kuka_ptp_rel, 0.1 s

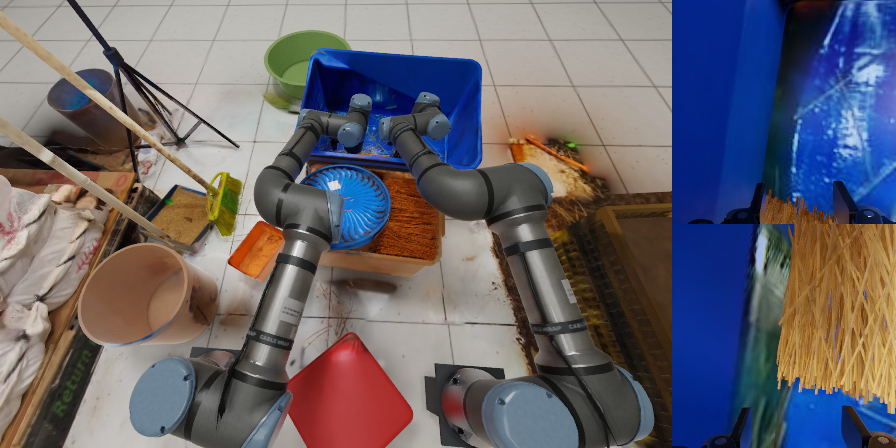R joints -77 -172 -30 -87 109 -80, 791 -176 68, -36 25 -90, 93 3 -37, 63. L joints -102 -177 -17 -86 95 -107, 810 14 60, -16 12 -98, 99 7 -15, 49. Camera 71 -3 1015, 44 5 -89, 6 -100 -3

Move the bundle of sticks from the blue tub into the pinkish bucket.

R: PTP_REL {A1 -0.01, A2 -0.16, A3 0.22, A4 -0.04, A5 0.00, A6 0.00}
R: GRIP(63.6)
L: PTP_REL {A1 -0.01, A2 -0.12, A3 0.11, A4 0.01, A5 0.00, A6 -0.01}
L: GRIP(49.0)
